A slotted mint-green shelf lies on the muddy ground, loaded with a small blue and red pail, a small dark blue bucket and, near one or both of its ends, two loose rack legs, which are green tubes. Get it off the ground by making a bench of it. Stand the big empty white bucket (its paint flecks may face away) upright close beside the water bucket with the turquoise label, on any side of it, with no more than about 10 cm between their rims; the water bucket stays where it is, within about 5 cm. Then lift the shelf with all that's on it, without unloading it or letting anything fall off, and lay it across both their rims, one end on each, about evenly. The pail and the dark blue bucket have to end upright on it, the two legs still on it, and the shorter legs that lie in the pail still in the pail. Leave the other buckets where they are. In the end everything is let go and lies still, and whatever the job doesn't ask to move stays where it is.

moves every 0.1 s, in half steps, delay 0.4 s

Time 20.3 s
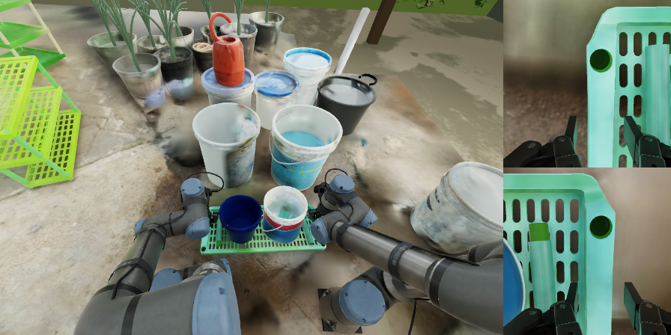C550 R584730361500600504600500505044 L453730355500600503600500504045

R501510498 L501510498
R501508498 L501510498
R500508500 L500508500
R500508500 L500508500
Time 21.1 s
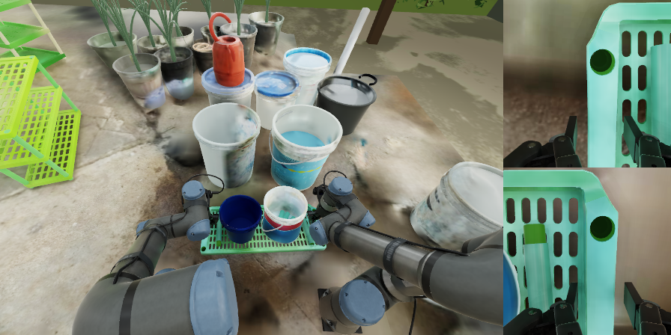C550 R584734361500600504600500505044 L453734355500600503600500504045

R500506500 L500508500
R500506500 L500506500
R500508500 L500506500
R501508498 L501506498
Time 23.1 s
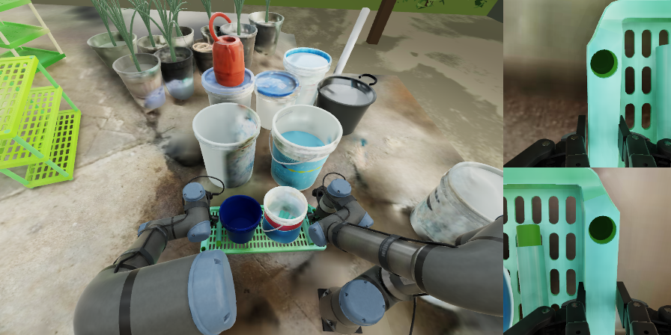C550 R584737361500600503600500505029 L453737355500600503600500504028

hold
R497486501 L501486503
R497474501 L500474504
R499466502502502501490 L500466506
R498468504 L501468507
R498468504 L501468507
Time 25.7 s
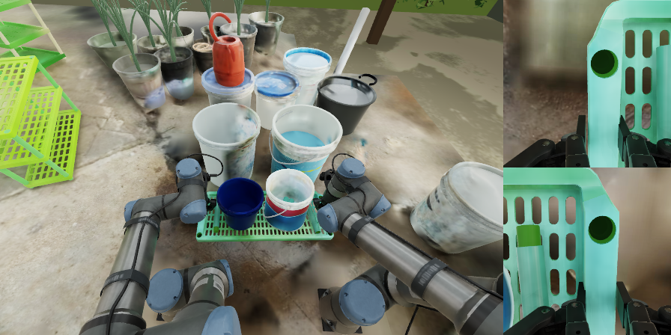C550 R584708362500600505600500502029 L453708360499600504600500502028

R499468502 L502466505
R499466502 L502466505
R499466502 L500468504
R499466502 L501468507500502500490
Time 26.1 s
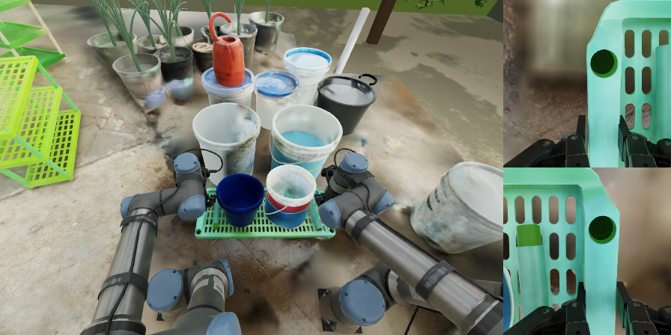C550 R584702362500600505600500502028 L453702361500600505600500501028

R499466502 L501466507
R499466502 L501464507
R499468502 L500466504
R499480502 L501478503
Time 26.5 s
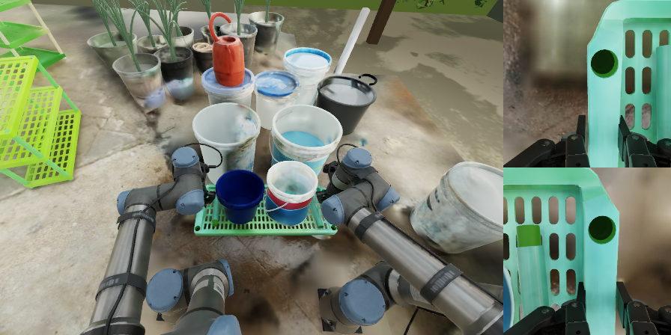C550 R584696363500600505600500501029 L453696361500600505600500501028

R499490502 L502490501
hold
hold
hold
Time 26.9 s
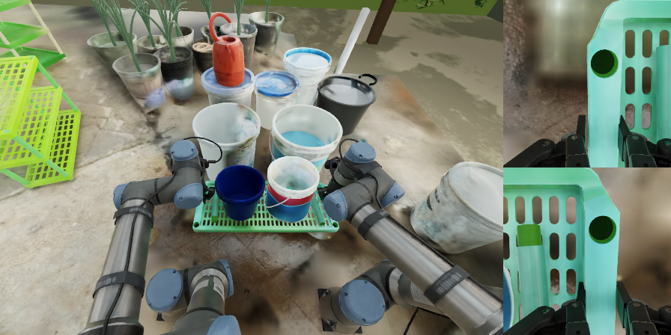C550 R584690363500600506600500501028 L453691363500600505600500501028

hold
R500488500502502501490 L501488503503502499490
R499476502 L500476504
R499466502 L502466505
R499466502 L500466504
R499466502 L502466505
R499466502 L501466507
R499466502501502498490 L501466507
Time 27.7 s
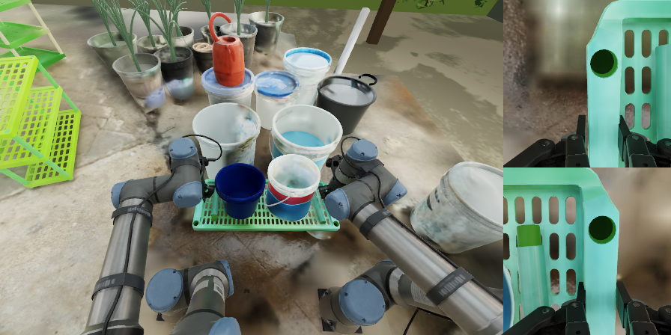C550 R584687363500600506600500500028 L453688363500600506600500500028

R500468500 L502468505
R499468502 L502466505502502501490
R499466502 L502466505
R499466502 L502466505
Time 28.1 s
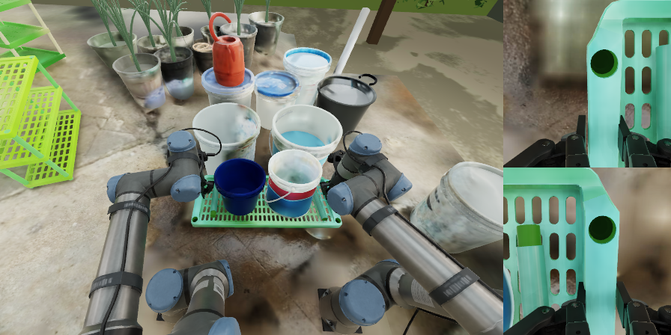C550 R584681363500600506600500500028 L453682364500600506600500500028

R499466502 L502468505
R499468502502502501490 L502468505
R499466502 L502466505
R499466502 L502466505
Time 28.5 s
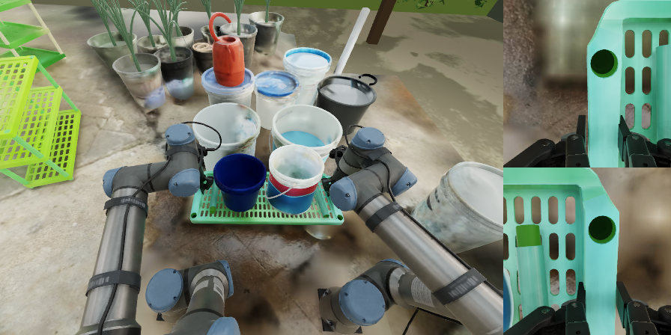C550 R584676364501600506600499499029 L453676365500600507600500499028

R499466502 L502468505501502498490
R499468502 L502468505
R499468502 L502468505
R499468502 L502466505
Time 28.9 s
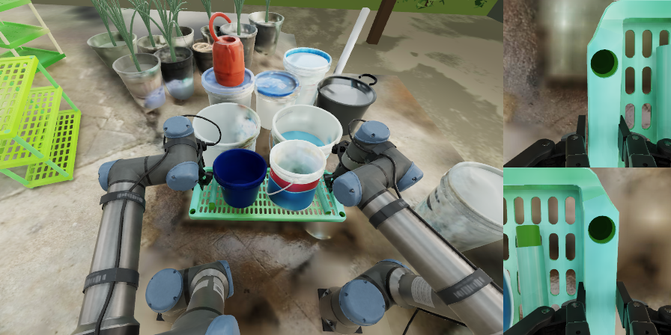C550 R584670364501600507600499498028 L453670366500600507600501499028

R499468502 L502466505
R499468502502502501490 L501466507
R499468502 L501468507502502501490
R499466502 L501468507
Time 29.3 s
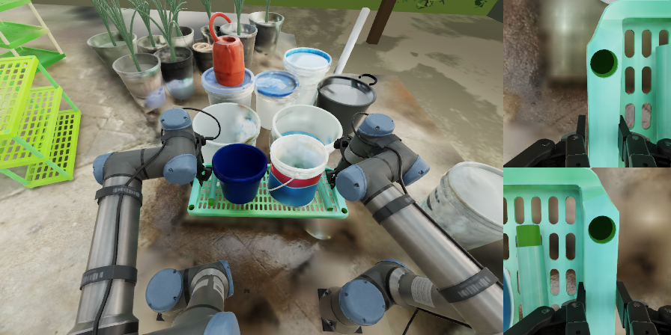C550 R584664364501600507600499498029 L453664367500600507600500498028

R499466502 L502468505
R500468504 L501468507
R500470506 L502468510
R501468509 L502468512
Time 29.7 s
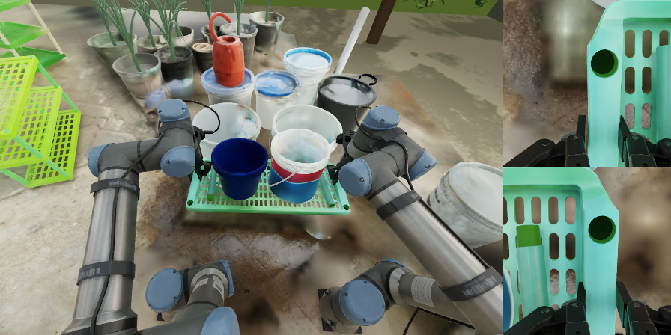C550 R584658364501600508600500497029 L453658368500600507600500498028

R499470508 L502468512501502498490
R500472511502502501490 L503470514
R501474513 L501472518
R502474516 L502472520
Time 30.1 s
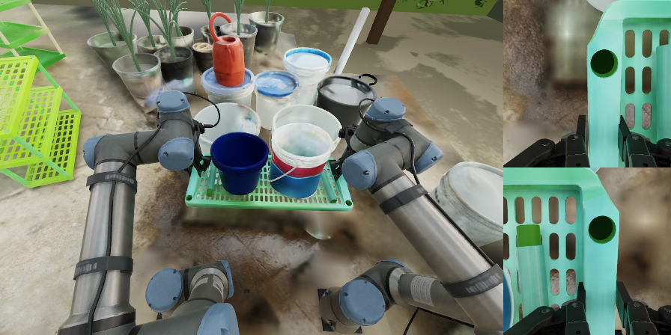C550 R584652365501600508600500497028 L453653369500600507600501497028

R500474515 L503474519
R501476518 L502476520502500501490
R502480522 L503480525
R500482526 L502480527
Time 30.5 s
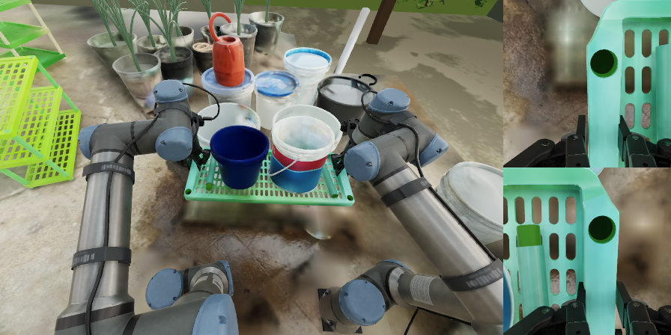C550 R584647367500600509600500497028 L453648372500600508600500496028

R501482524 L502480527
R500484526 L502484527
R501488529 L503488529
R500490530 L502490531
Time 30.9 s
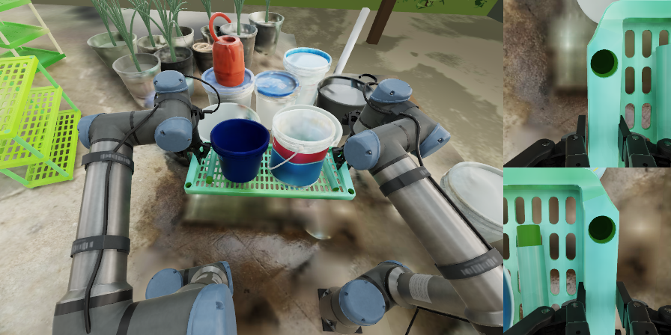C550 R584643371500600509600500496029 L453644376500600508600500496028

R500490530 L502488531503502499490
R500492530 L502490531
R501496533 L501494533
R501498533502500501490 L503496534
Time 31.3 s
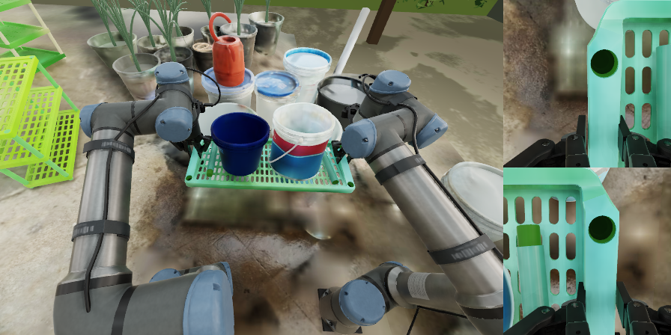C550 R584641376501600509600500496028 L453641381500600508600500496028

R501498533 L503496534
R502498531 L504496532
R501498533 L501498533
R501498533 L501498533
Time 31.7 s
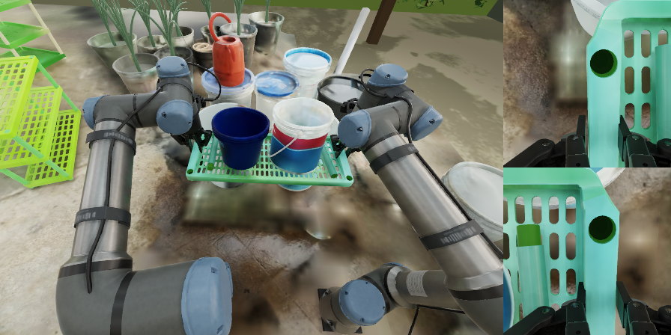C550 R585640382500600509600500496028 L453640387501600509600500496028

R500500532 L501498533
R501500533 L502498531
R501500533 L501498533
R501498533 L503498534
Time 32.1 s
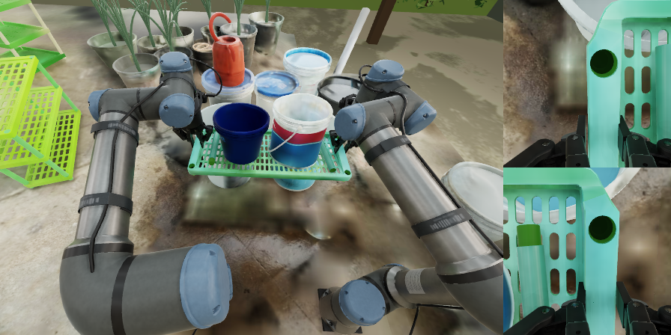C550 R585639387500600509600500496028 L454640393501600509600500496028

R501498533 L503498534
R501498533 L504498532
R501500533503500499490 L501498533
R501500533 L501498533
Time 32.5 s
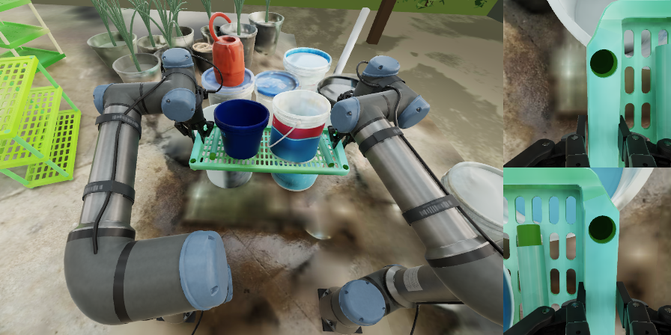C550 R585639393500600509600500496028 L454640399501600509600500496028

R501500533 L501498533
R501498533 L504498532502500501490
R501500533 L503498534
R501500533 L503498534
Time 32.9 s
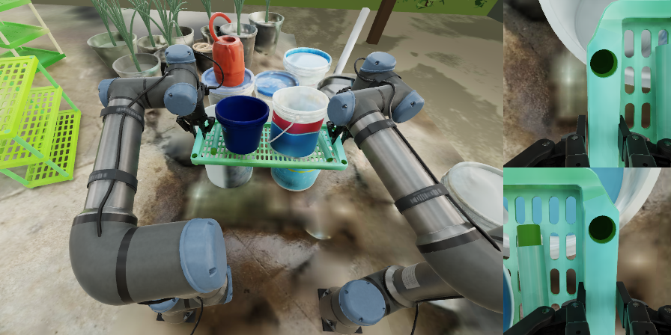C550 R585639399501600510600500496028 L454640405501600509600500496028

R501500533 L501498533
R501498533 L502498531
R501500533 L504498532
R501500533 L503498534
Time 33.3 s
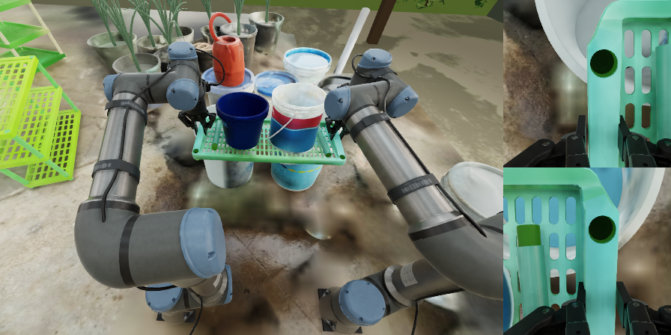C550 R586639405501599510600500496028 L454640411500600510600500496028

R501500533 L504498532
R501500533 L502498531
R502500531 L504498532503500499490
R501500533 L503498534
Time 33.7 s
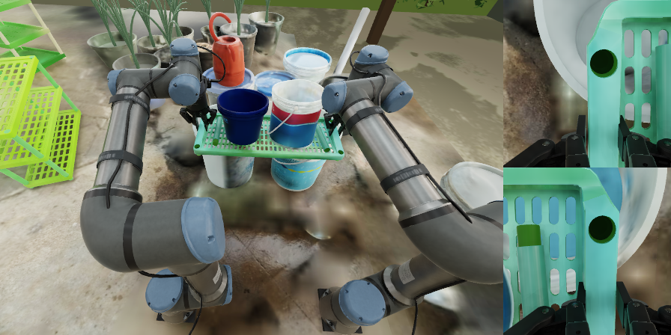C550 R586639411501599510600500496028 L455640417500600510600500496028

R502500531 L503498534
R502500531 L504498532
R502500531502500501490 L502500531
R501500533 L504498532
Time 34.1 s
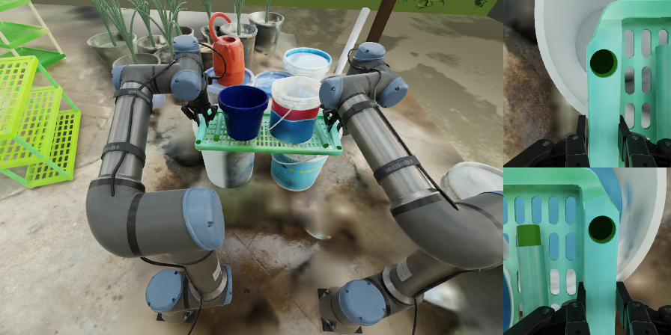C550 R586639417501599510600500496028 L455640422500599510600500496028

R501500533 L502498531
R501500533 L504498532
R502500531 L502500531
R502500531 L503500534
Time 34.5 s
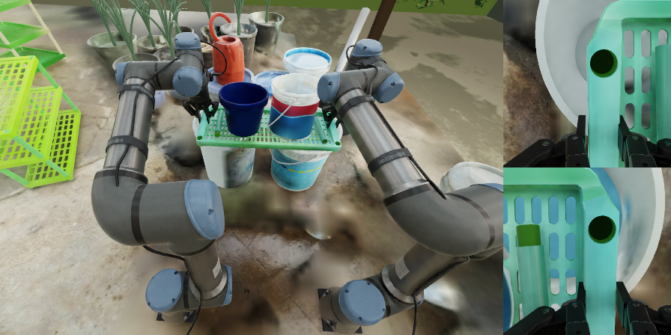C550 R586639423501599511600500496028 L455640428501599511600500496028

R502500531 L502498531
R501500533 L502498531
R501500533 L502498531
R501500533 L503500534
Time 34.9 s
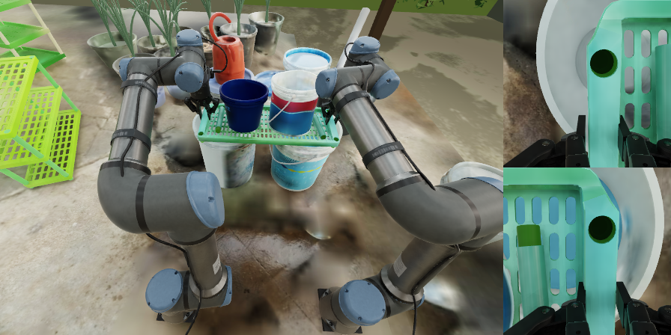C550 R587639429501599511600500496028 L455640434501599511600500496028

R502500531 L504500532
R502500531 L502500531
R502500531 L502500531
R501500533 L502500531
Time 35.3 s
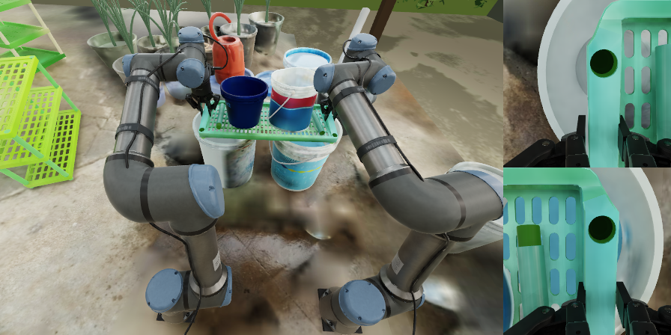C550 R587639435500599511600500496028 L455640440501599511600500496028

R502500531 L502498531502500501490
R501504529 L503504529
R503510525503500499490 L502510527
R502512522 L503514525
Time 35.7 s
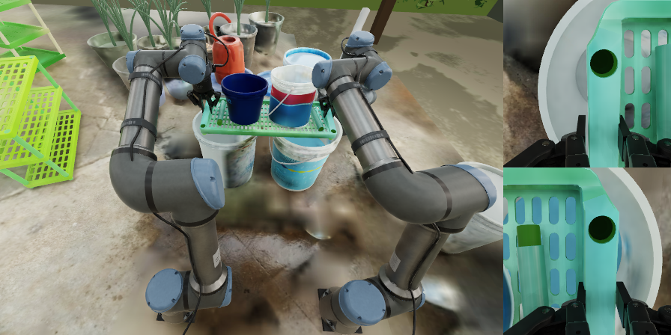C550 R587639441501599511600500496028 L456640446501599511600500496028

R502510522 L502512522
R501508518 L501508518
R500510511 L502510512
R500512504 L502514505501500498490
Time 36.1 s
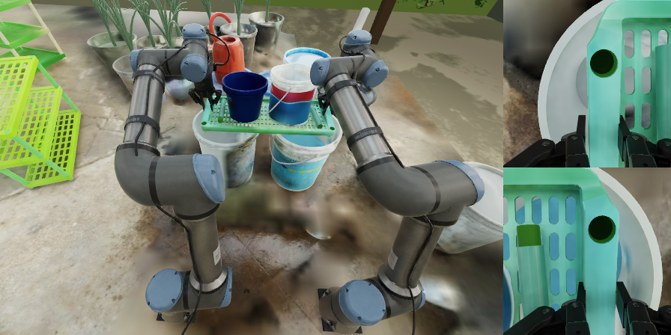C550 R587640446501599512600500496028 L456641451500599511600500496028

R501514503 L501516503
R501510503 L502514501
R499508502 L502508501
R500508500 L500506500
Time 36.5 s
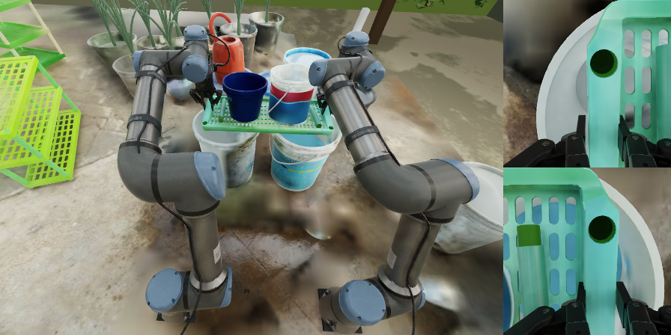C550 R587642449501599512600499496028 L456643454500599512600500496028

R500508500500500500490 L500506500
R500506500 L500504500
R500504500 L500504500
R500506500 L500504500
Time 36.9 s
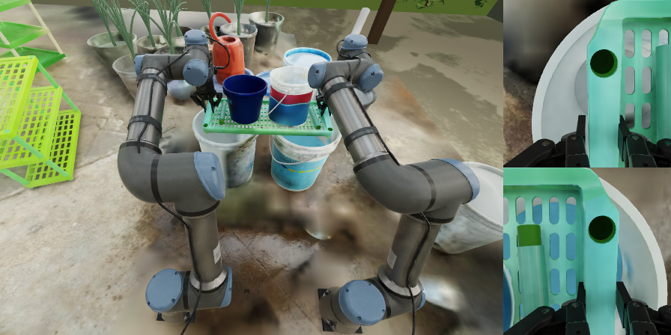C550 R587644449501599512600499496028 L456646455501599511600499496028

R500504500501500498490 L500502500
L501500498
R500500500 L501500498
R500500500 L501500498
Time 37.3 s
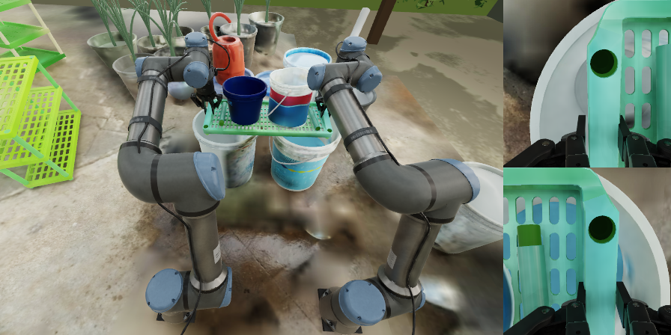C550 R587646449501599512600499496028 L456648455501599511600499496028

R500502500 L500500500
L500500500
R501502498 L500502500
R499502497 L500502500501500498490
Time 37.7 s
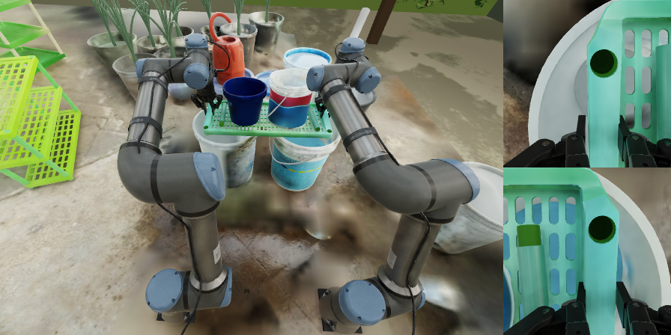C550 R588647449502599512600498496028 L456649455501599511600499496028

R499502497 L501502498
R500500500 L501500498
R500500500 L501500498
R500500500 L500500500
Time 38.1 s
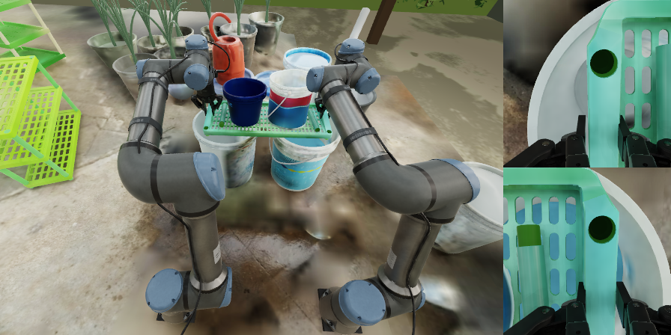C550 R588648449502599512600498496028 L456650455501599511600499496028

hold
hold
hold
hold
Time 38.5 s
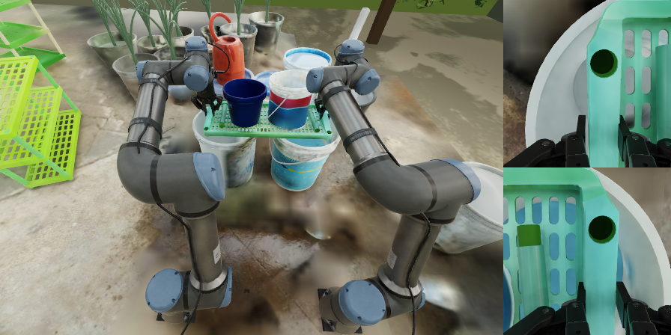C550 R588648449502599512600498496028 L456651455502599511600499496028

hold
R498500499500500500517 L500498500501500498517
R498498499500500500517 L500498500501500498517
R500498500500500500517 L500498500500500500517
R500498500498502499508 L498498499499500502511
R501488498 L499488497
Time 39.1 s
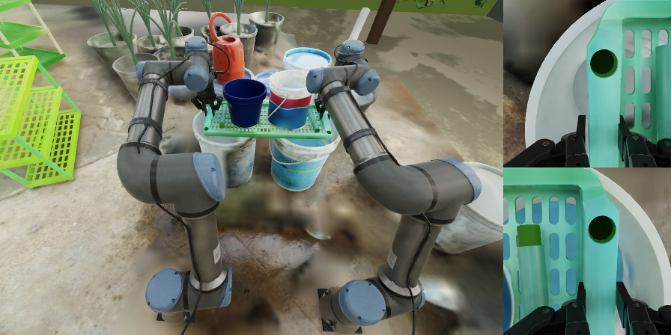C550 R588648449502599512600498496028 L456651455502599512600499496028

R501478498 L501480498
R499472497 L500470496
R499476497 L499476497
R502476496 L497476497
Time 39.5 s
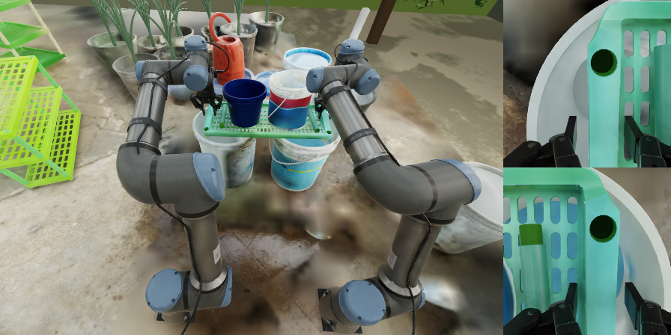C550 R587647449502599512600498496045 L456650455502599512600498496045

R503474497 L496474498
R505472498 L494470498
R505476498 L494474500
R510476498 L488476497
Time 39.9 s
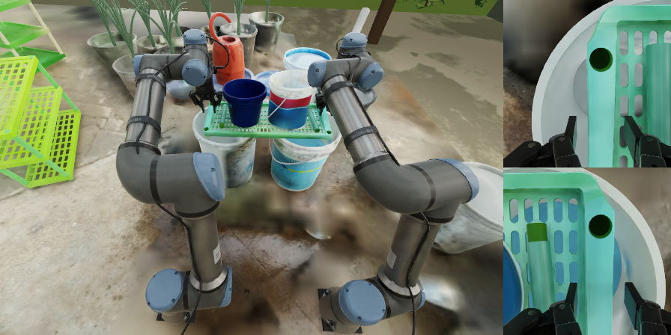C550 R587642448502599512600498496045 L456645454502599512600498496045

R512476496 L486476498
R516474498 L482474497
R516478498 L485476500
R516476498 L483478499
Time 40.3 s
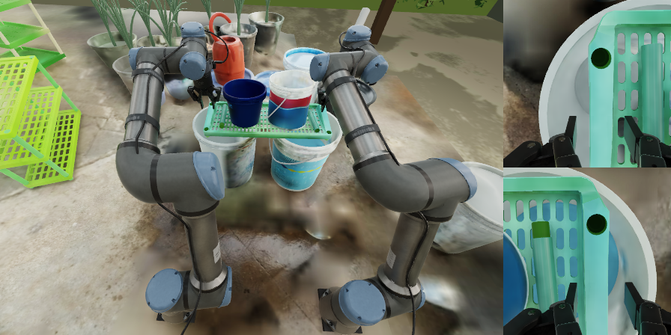C550 R588637448502599512600498496045 L456639453502599512600499496045

R517476496 L483478499
R516474498 L482476497
R514478497 L484478498
R509488499 L489486500
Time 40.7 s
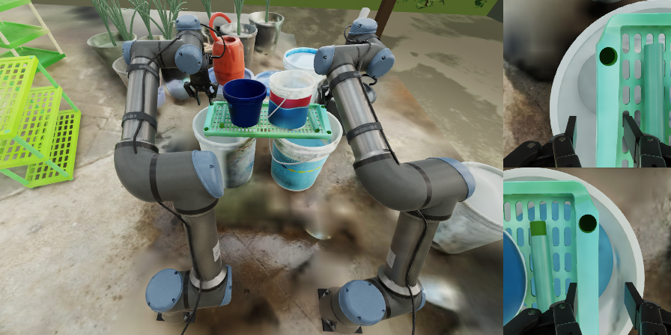C550 R590632447502599512600498496045 L453634453502599512600499496045

R504498500 L495496502
R502504501
L499504502
hold
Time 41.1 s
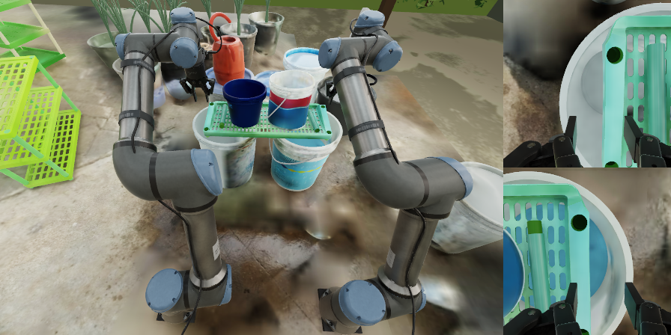C550 R593627446502599512600498496045 L450629452502599512600499496045

hold
hold
hold
hold
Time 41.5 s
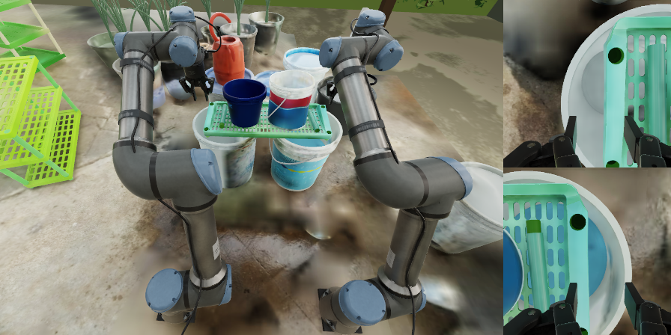C550 R593627446502599512600498496045 L450629452502599512600499496045

hold
hold
hold
hold
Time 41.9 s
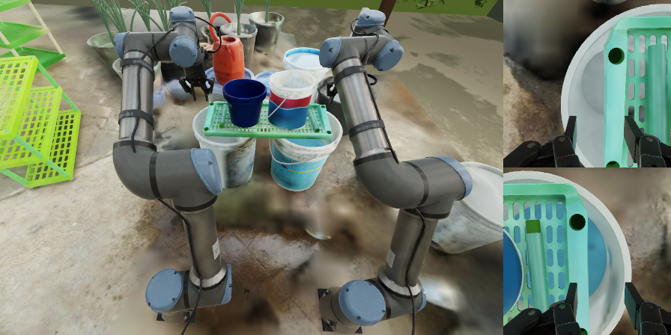C550 R593627446502599512600498496045 L450630452502599512600498496045

hold
hold
hold
hold
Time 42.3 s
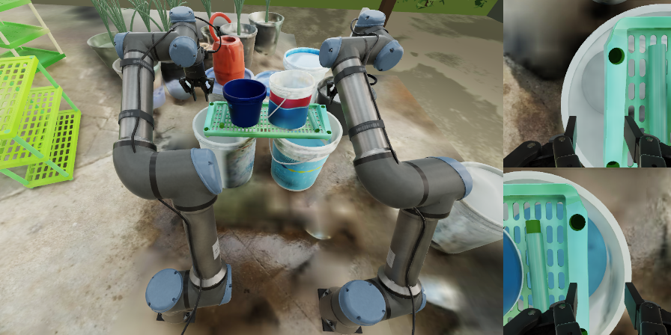C550 R593627446502599512600498496045 L450630452502599512600498496045

hold
hold
hold
hold
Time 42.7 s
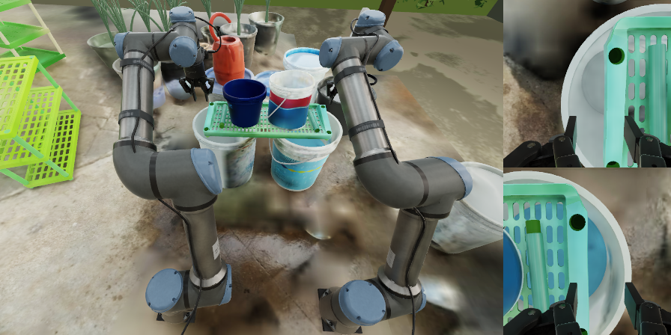C550 R593627446502599512600498496045 L450630452502599512600498496045

done
